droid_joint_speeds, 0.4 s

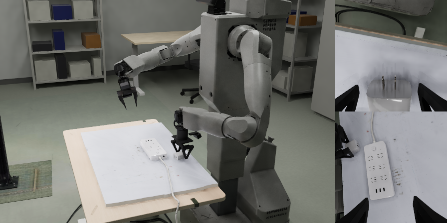R joints -38 -58 51 106 -27 -44 63, 495 -160 232, -9 62 -78, 95 -17 -24, 54. L joints 28 44 -77 -117 -55 -7 82, 291 64 19, -1 0 -100, -17 99 0, 72. Camera 967 1698 897, -32 -88 -34, -94 34 0

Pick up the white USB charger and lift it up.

[0.00, 0.00, 0.00, 0.00, 0.00, 0.00, 0.00, 0.40, 0.01, 0.00, -0.02, 0.00, 0.00, -0.01, 0.00, 0.95]
